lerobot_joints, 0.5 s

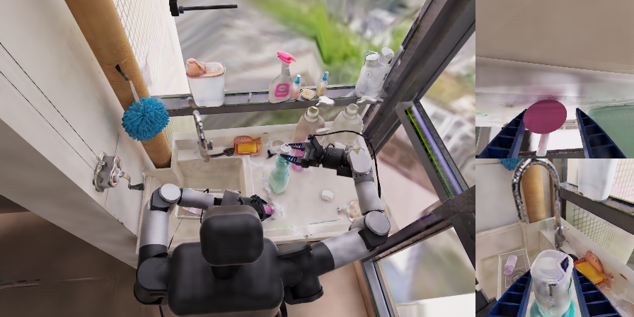R joints -36 -81 21 -72 26 -67 9, 479 -277 287, 44 86 -27, 89 -46 -3, 46. L joints -89 24 -98 -93 -135 -24 46, 332 -206 16, 18 -67 -72, 97 26 0, 55. Camera -138 -32 1265, 52 -3 -85, -8 -100 -1
{"right_j1.pos": -35.8, "right_j2.pos": -81.3, "right_j3.pos": 21.4, "right_j4.pos": -72.2, "right_j5.pos": 26.3, "right_j6.pos": -67.3, "right_j7.pos": 9.5, "right_grip.pos": 45, "left_j1.pos": -88.7, "left_j2.pos": 23.6, "left_j3.pos": -98.2, "left_j4.pos": -93.2, "left_j5.pos": -134.9, "left_j6.pos": -23.5, "left_j7.pos": 45.9, "left_grip.pos": 53}

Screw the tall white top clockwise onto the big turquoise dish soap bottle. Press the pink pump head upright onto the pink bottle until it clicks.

{"right_j1.pos": -35.7, "right_j2.pos": -81.3, "right_j3.pos": 21.3, "right_j4.pos": -72.2, "right_j5.pos": 26.3, "right_j6.pos": -67.3, "right_j7.pos": 9.5, "right_grip.pos": 23, "left_j1.pos": -89.9, "left_j2.pos": 29.2, "left_j3.pos": -96.7, "left_j4.pos": -100.6, "left_j5.pos": -134.8, "left_j6.pos": -25.7, "left_j7.pos": 45.2, "left_grip.pos": 57}
